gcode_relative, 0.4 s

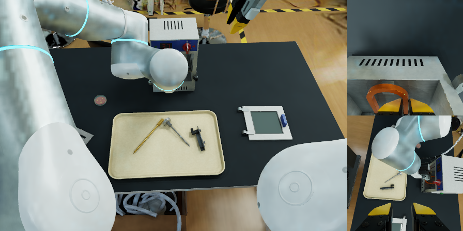R 683 -140 438, 8 34 -94, 99 10 12, 26. L 899 15 77, 63 0 -78, -2 100 -1, 7. Camera 76 26 857, 62 -3 -79, -4 -100 1

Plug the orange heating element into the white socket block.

T1 G91 G1 X0.0 Y0.0 Z0.0 A0.0 B0.0 C0.0 S25.3
T2 G91 G1 X4.1 Y0.7 Z0.3 A0.0 B0.0 C0.0 S0.0
